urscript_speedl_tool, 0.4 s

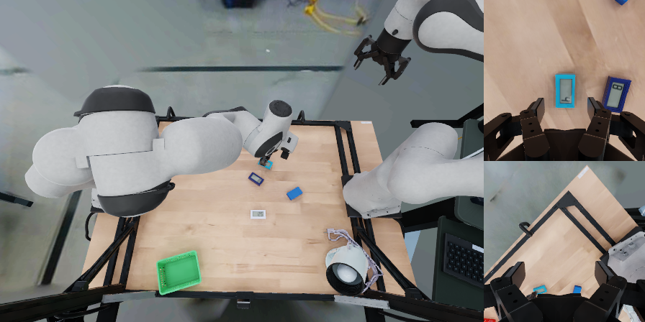R 414 532 547, 0 100 0, 70 0 -72, 85. L 119 853 407, 0 100 0, -42 0 -91, 55. Camera 930, 2 91 41, 100 -2 0

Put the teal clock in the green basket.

speedl(in_tool([0.000, 0.000, 0.000, 0.00, 0.00, 0.00]), a=5) # right
rq_move(0) # right
speedl(in_tool([0.000, 0.000, 0.000, 0.00, 0.00, 0.00]), a=5) # left
rq_move(91) # left
